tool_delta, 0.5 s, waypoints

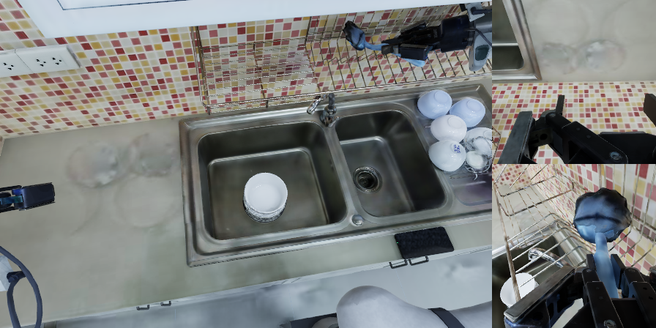R 359 522 593, -87 45 21, 32 17 93, 23. L -376 461 171, -7 87 48, -99 0 -15, 87. Camera 863, 0 90 44, 100 0 0

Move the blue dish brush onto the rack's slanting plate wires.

R495505495497492499477 L500500500500500500501
